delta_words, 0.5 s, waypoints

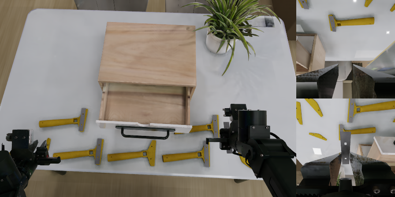R 245 735 185, 1 92 38, -100 0 2, 17. L -331 734 162, 0 67 74, -100 -1 2, 24. Camera 969, 0 92 39, 100 1 0

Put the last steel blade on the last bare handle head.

R right 64 up 2 near 31 ccw 1 close 16 L right 0 close 1
